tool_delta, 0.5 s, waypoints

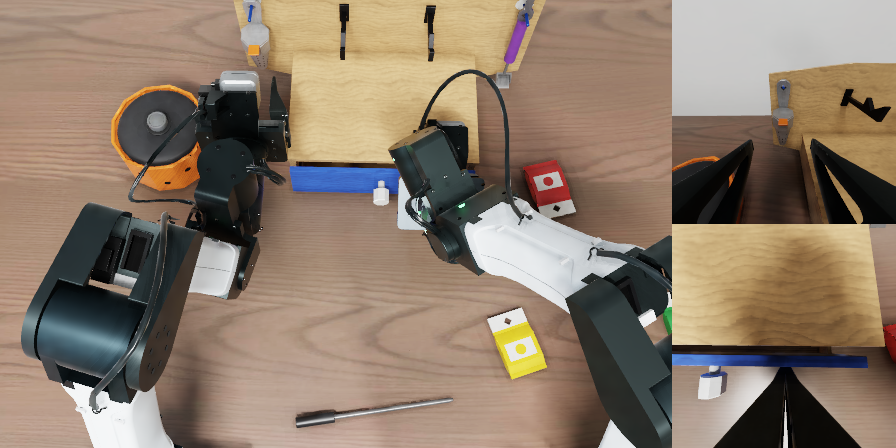R 112 869 371, 0 83 55, 100 2 -2, 0. L -121 761 466, 2 10 99, 100 -1 -2, 61. Camera 915, -2 94 35, 100 2 0

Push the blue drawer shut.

R513502501498503501501 L500500500500500500501
